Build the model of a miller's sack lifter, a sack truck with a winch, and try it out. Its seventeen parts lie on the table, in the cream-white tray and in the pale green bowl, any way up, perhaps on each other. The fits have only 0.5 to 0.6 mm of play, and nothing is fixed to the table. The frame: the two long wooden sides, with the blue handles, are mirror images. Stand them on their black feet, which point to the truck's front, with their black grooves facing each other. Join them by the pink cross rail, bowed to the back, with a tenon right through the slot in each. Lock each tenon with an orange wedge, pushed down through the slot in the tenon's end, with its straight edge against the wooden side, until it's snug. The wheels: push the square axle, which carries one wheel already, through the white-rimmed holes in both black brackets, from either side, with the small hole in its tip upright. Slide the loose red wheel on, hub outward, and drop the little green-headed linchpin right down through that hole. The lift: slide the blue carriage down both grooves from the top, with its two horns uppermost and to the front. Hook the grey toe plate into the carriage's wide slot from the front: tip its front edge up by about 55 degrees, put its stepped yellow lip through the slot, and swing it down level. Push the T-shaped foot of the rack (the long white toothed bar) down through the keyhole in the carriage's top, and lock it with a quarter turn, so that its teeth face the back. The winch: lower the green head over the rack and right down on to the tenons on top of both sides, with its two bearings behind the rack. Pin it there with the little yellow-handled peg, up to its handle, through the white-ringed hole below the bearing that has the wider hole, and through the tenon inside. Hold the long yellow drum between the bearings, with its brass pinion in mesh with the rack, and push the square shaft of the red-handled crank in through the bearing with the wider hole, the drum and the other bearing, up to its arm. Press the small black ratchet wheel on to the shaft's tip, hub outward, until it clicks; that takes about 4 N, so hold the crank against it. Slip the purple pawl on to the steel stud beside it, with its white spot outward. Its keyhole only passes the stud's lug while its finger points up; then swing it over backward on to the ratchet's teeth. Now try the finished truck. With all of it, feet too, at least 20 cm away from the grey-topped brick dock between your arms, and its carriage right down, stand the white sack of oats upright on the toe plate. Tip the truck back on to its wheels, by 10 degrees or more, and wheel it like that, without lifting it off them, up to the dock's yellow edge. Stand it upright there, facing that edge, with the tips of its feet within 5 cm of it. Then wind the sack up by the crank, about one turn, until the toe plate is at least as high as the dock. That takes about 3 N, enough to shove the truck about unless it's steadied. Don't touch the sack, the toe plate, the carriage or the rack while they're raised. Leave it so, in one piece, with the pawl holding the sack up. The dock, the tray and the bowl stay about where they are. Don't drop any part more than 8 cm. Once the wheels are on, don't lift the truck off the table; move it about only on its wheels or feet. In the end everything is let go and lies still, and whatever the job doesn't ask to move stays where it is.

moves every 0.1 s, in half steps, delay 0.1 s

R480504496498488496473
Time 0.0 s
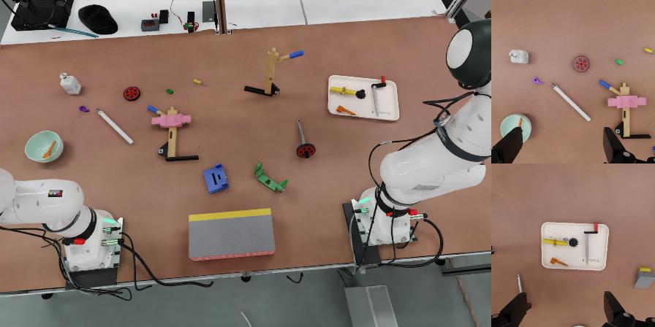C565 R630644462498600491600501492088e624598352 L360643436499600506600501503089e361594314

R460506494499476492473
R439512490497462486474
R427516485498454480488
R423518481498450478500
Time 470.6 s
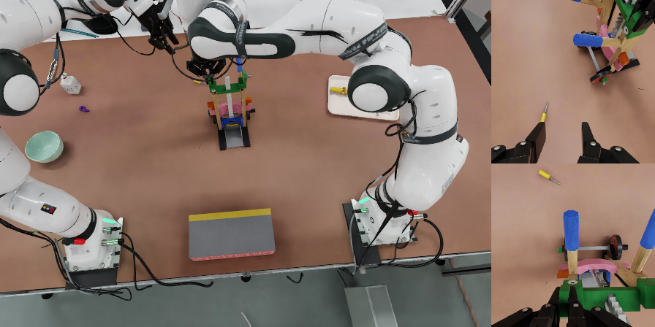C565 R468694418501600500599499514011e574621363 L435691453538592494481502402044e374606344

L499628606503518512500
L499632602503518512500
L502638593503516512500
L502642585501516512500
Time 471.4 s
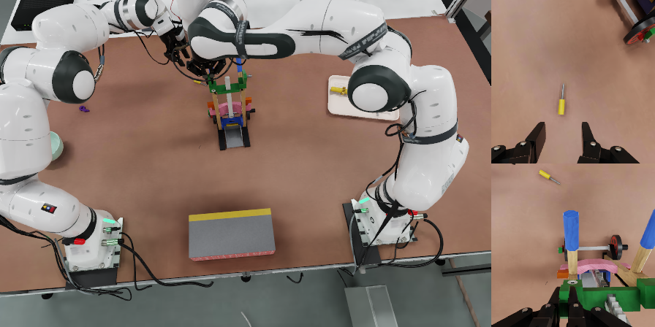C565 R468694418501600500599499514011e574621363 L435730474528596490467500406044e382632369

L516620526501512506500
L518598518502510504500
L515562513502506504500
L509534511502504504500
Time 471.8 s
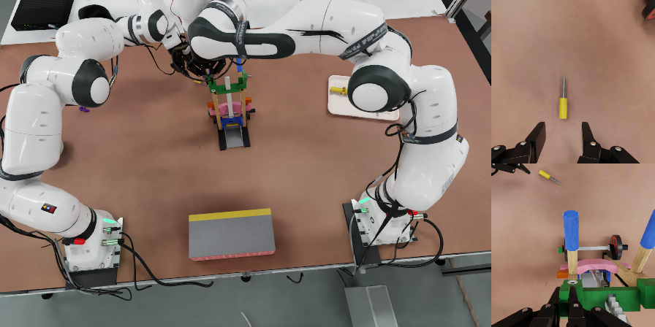C565 R468694418501600500599499514011e574621363 L436748476526596489462500407044e384643375

L505516510
L503508508
L501510506
L502512504
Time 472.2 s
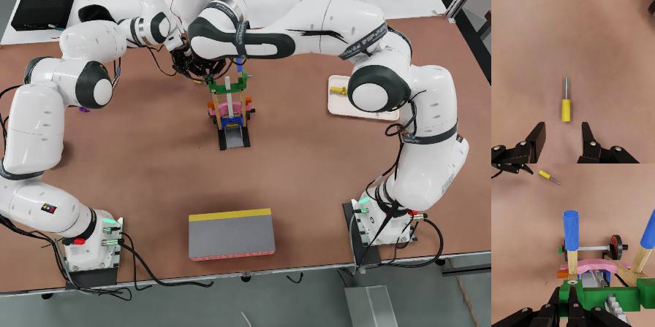C565 R468694418501600500599499514011e574621363 L437749477525596490462500408044e385646376

L502512502
L502510502
L502506502
L500502500
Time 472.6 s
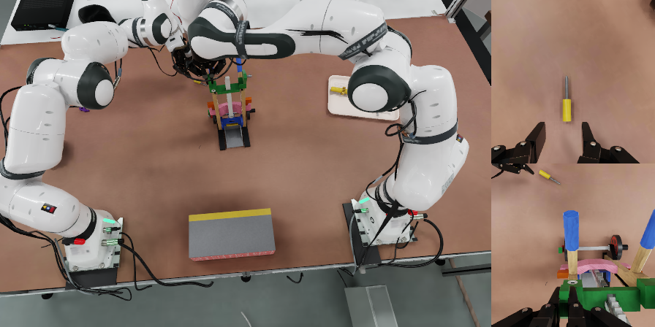C565 R468694418501600500599499514011e574621363 L437751478524597490460500408044e385647376

hold
L498496498
L496496498
L498498498
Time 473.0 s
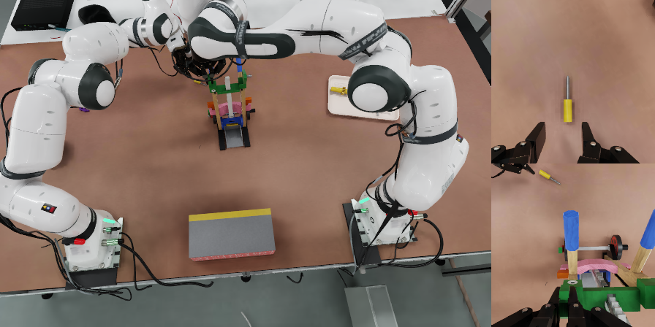C565 R468694418501600500599499514011e574621363 L437751478523597490461500408044e385648376

hold
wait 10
L503516494
L507530493
L507534493502500500500
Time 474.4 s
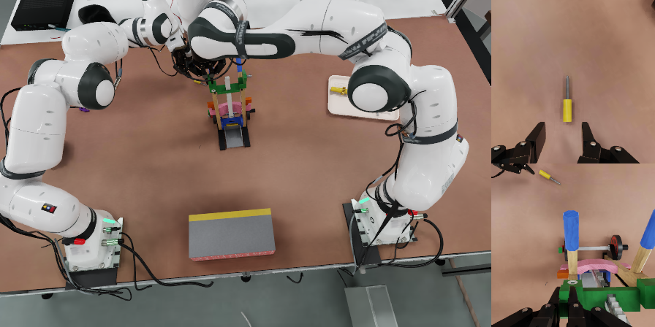C565 R468694418501600500599499514011e574621363 L437751478524597489461499408044e385648376

L508540497
L510538501
L510534503
L510530503
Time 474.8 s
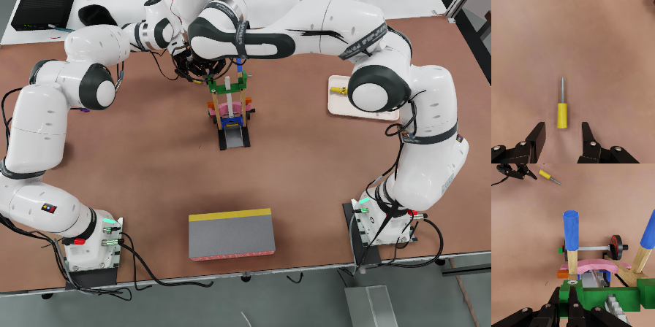C565 R468694418501600500599499514011e574621363 L438755476524596488461499408044e385649377

L510528505
L508526505
L510526505
L507524507
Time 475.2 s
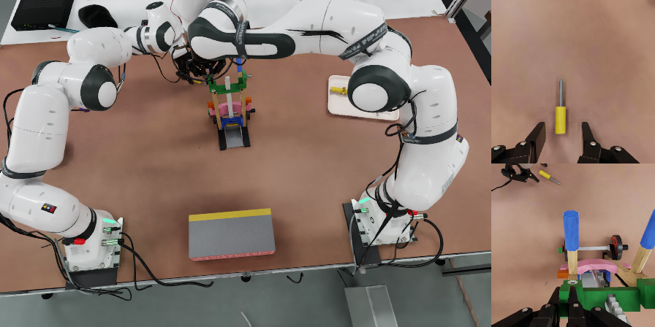C565 R468694418501600500599499514011e574621363 L439759476524596488461499408044e385650377

L507520507
L505514509
L505510509
L505508509506500503500
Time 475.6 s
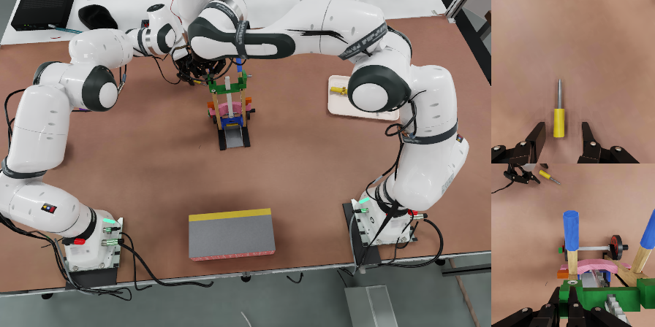C565 R468694418501600500599499514011e574621363 L439760475524596488461498408044e386651377

L505508509506500503500
L505508509
L503508506
L500508504
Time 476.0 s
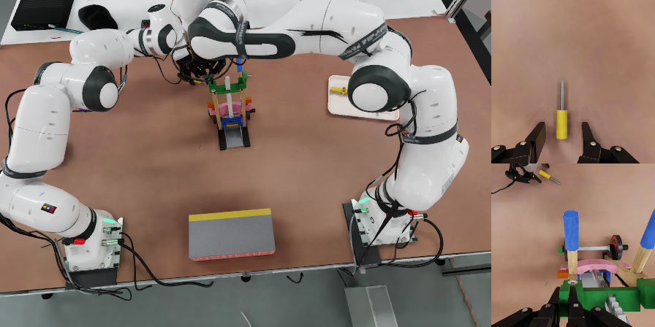C565 R468694418501600500599499514011e574621363 L440760476524597490461500408044e386651377

L496506502
L494502501
L496500502
hold
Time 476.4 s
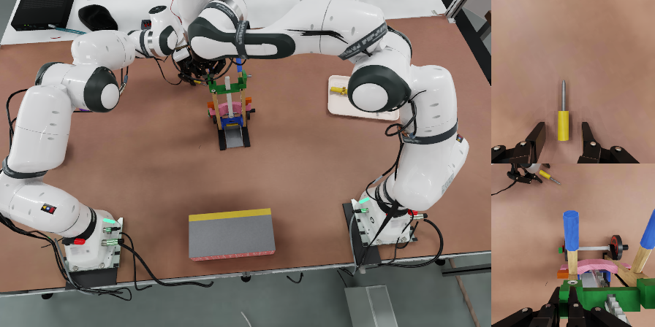C565 R468694418501600500599499514011e574621363 L440762476523597491461500408044e387652377

hold
hold
hold
L500498500500500498460
L500498500500500498460
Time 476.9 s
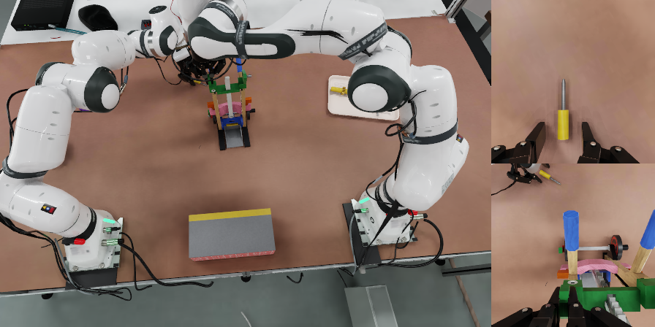C565 R468694418501600500599499514011e574621363 L440762477523597491461500408043e387652377

L500498500500500498460
L500498498500500498476
L500498498500500498489
L500498498498500498489
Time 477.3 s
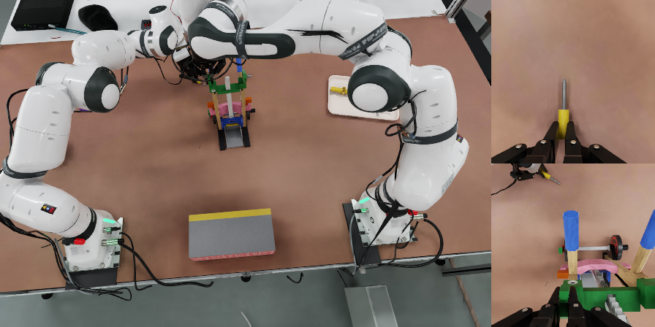C565 R468694418501600500599499514011e574621363 L440762477523597491461501408011e387652377

L500498496498500500489
L500498496
L500498496
L500498496
L500498496
L500498496
L500498496
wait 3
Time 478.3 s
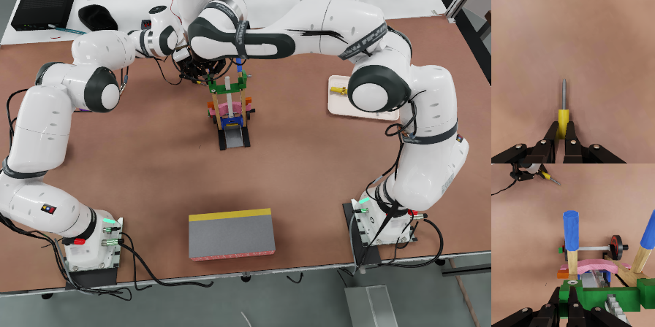C565 R468694418501600500599499514011e574621363 L440762476523597491461500408011e387652377

hold
L500488502
L500480502
L500464502
L500450502
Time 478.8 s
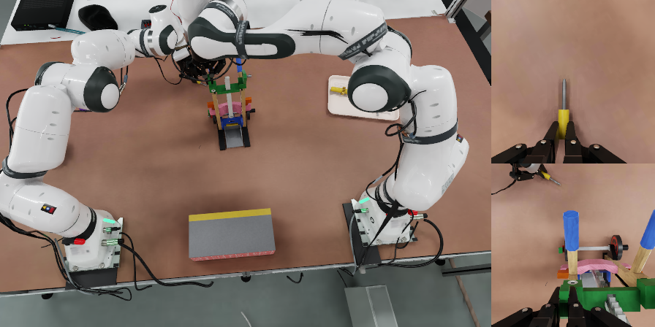C565 R468694418501600500599499514011e574621363 L440760476523597490461500408011e387651377

L500446502
L498446500
L496466500
L496484498
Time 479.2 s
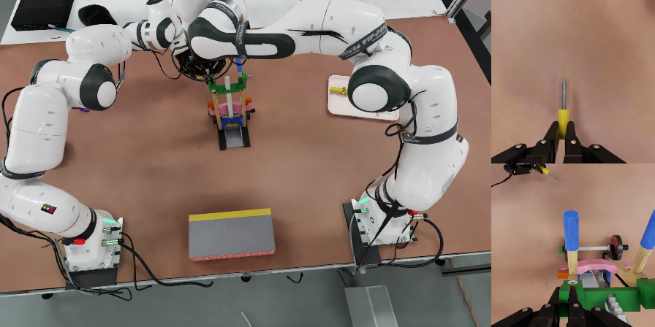C565 R468694418501600500599499514011e574621363 L440752477523597490461500408011e386648376

L494498497
L494504497
L494504497
L496504500
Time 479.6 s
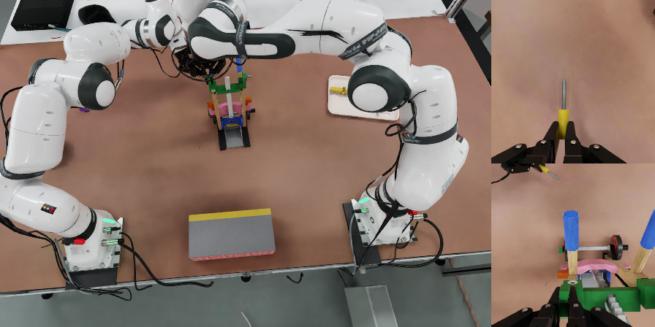C565 R468694418501600500599499514011e574621363 L440751477523597490461500408011e386647376

L496502500
hold
hold
hold
hold
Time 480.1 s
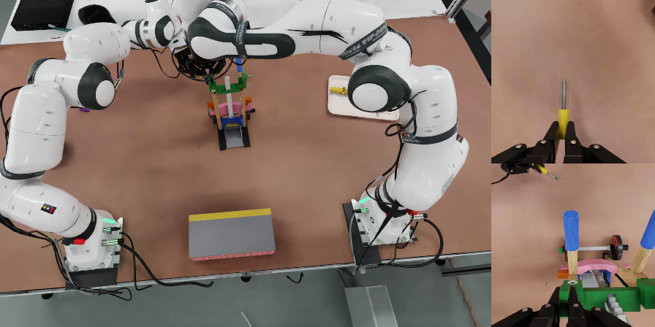C565 R468694418501600500599499514011e574621363 L440751476523597490461499408011e386647376

hold
hold
hold
hold
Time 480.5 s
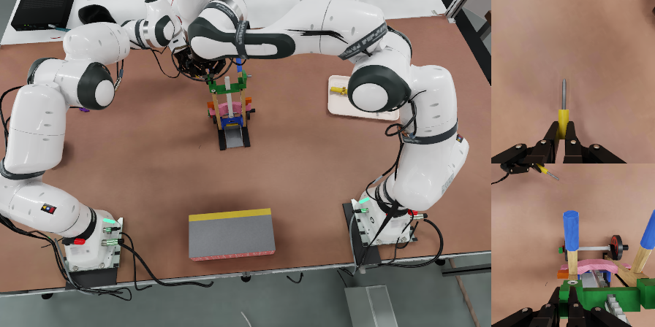C565 R468694418501600500599499514011e574621363 L440751476523597490461500408011e386646375

L489476483496488496490
L477452464493478491490
L467424441487466485490
L465402421482458478490
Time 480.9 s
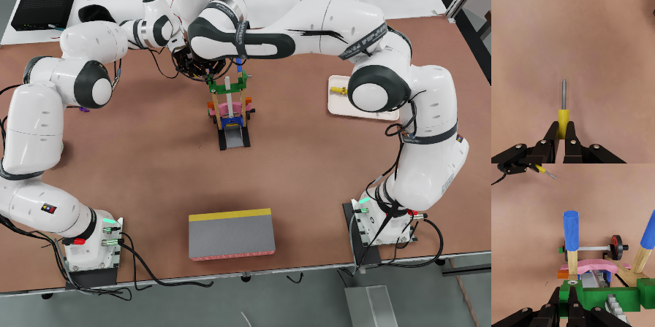C565 R468694418501600500599499514011e574621363 L437749475524597491467499406011e384642374

L468392405480454476490
L473392397480454476490
L479396394480452476490
L486402392480452476490
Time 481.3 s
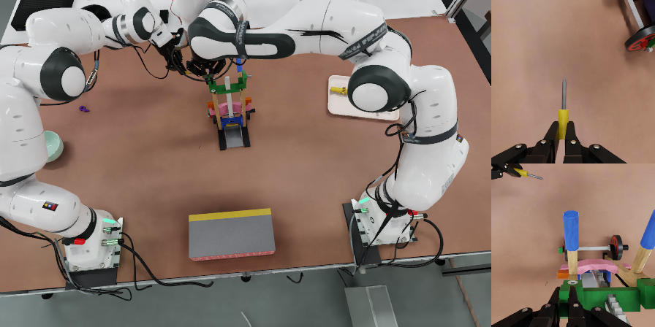C565 R468694418501600500599499514011e574621363 L431734465534593489488493401011e377625365

L491404395482452474490
L493404397482452474490
L497404397484450474490
L501404400484450476490
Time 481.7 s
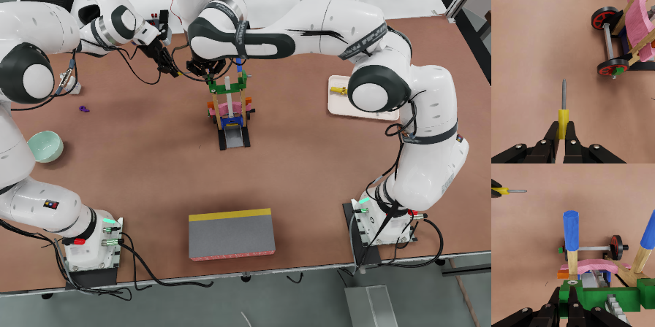C565 R468694418501600500599499514011e574621363 L428721450545589489510483402011e372610351

L505404400484450476490
L509402400484450476490
L513402401486450475490
L515402403486450475490
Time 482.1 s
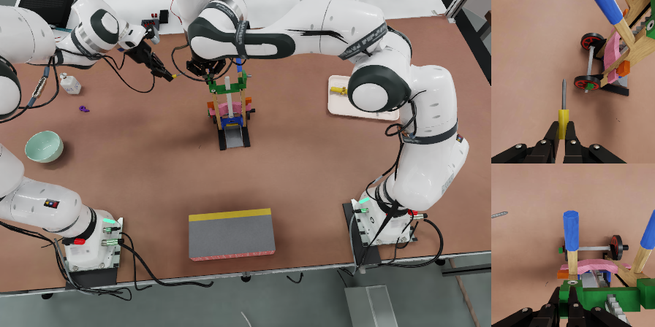C565 R468694418501600500599499514011e574621363 L428709434554584493532472409011e368600334

L519404403486450477490
L523402404486450477490
L529404404486450475490
L535404403488450475490
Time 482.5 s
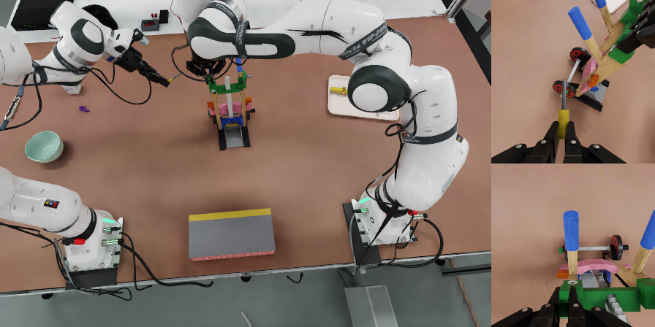C565 R468694418501600500599499514011e574621363 L429698418562579500549461422011e364594313

L543406401488450475490
L549406400488450475490
L559410401488450475490
L565412401488450473490
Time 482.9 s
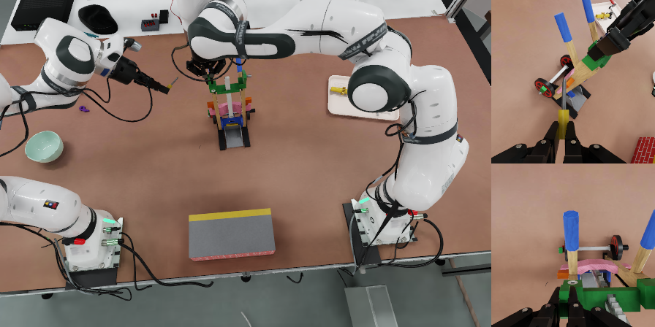C565 R468694418501600500599499514011e574621363 L434689403567574510563451440011e360595291

L577422404488452473490
L587430407488452473490
L601452423488454473490
L614468436487454471490
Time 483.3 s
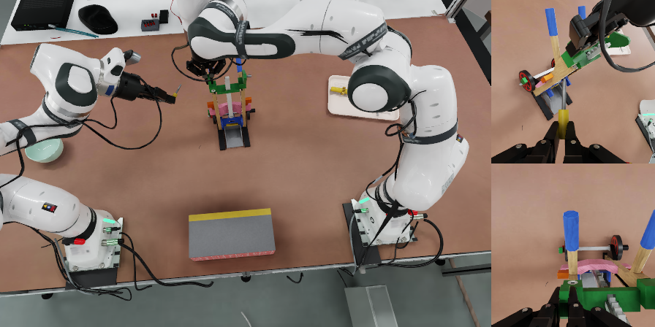C565 R468694418501600500599499514011e574621363 L443683389568570522572442462011e356600272

L622496465485456471490e519494514
L628516487483456470490e548470565
L627538517480458472490
L631554540478458474490
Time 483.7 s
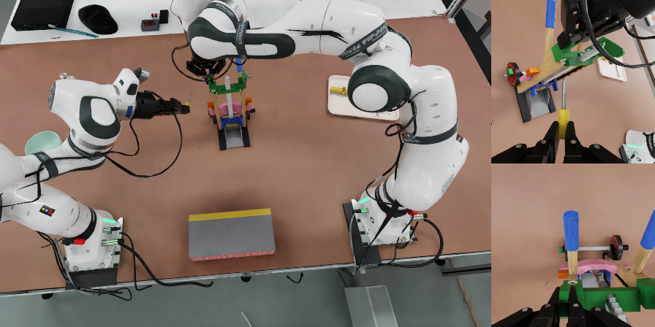C565 R468694418501600500599499514011e574621363 L455686382568563537572432483011e358602268

L631560560478462474490
L628562578476464474490
L604542590480476478490
L582516594486486481490
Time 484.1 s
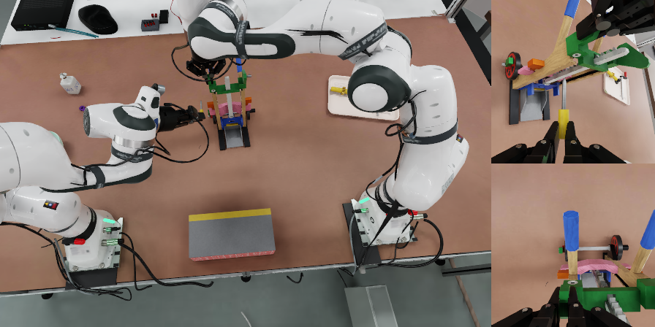C565 R468694418501600500599499514011e574621363 L464699385564562546569427503011e371597282

L566490572492494481490
L558474545495496484490
L560466521497500484490
L559460509499500484490
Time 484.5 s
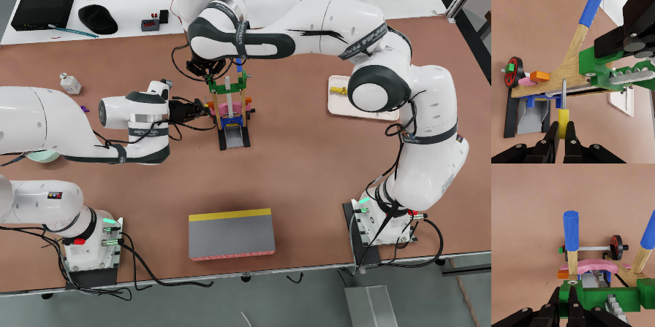C565 R468694418501600500599499514011e574621363 L466705394562563546567427509011e377595297

L557458509499500486490
L555460511499500486490
L547464510499500486490
L535476509499500490490
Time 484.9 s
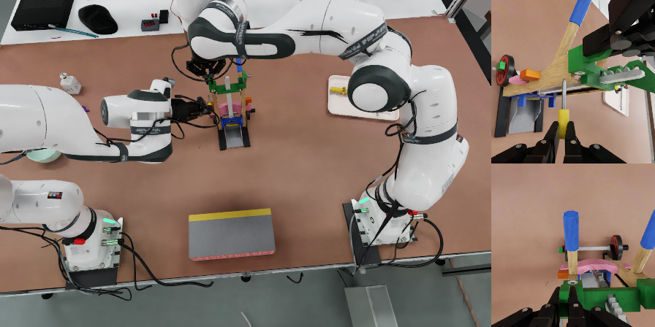C565 R468694418501600500599499514011e574621363 L470702395564561547565424509011e378595297

L522490506499500494490
L512498503
hold
L496502502
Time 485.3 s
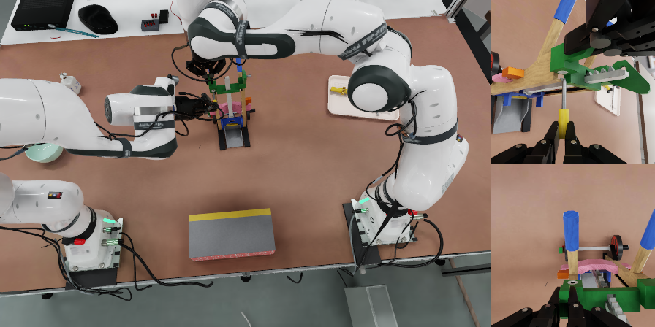C565 R468694418501600500599499514011e574621363 L474699395567559546562422509011e377595300

L494500503
L494498503
L494498503
L494498503
L494498501
L496498502
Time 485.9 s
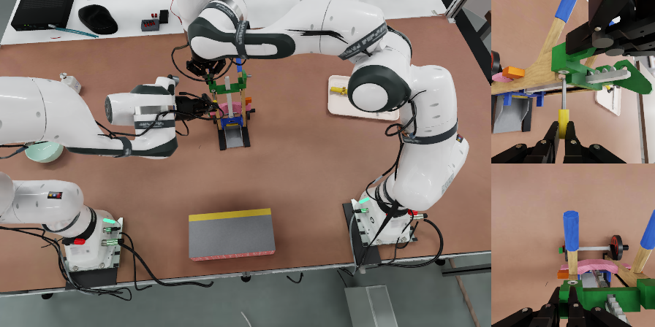C565 R468694418501600500599499514011e574621363 L474700395567559546562422510011e377595301

L496498500
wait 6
L496498504
L495498510502500502490
L495498510
L497498508
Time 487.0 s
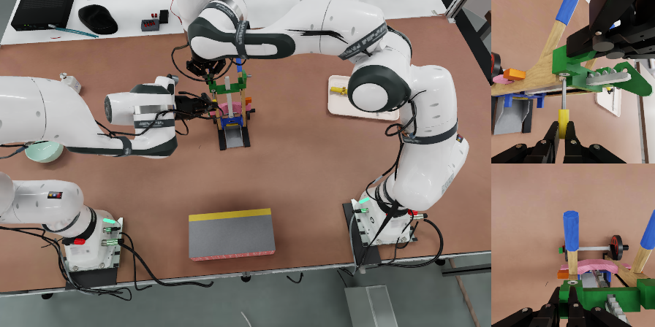C565 R468694418501600500599499514011e574621363 L474700396566559546562422510011e377595301

L499498506
L502498504
hold
hold
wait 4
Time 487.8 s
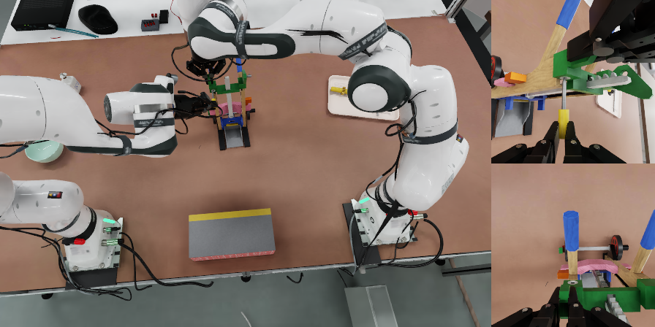C565 R468694418501600500599499514011e574621363 L473699397566559547562423509011e377595301

hold
hold
L502504498
L502506498
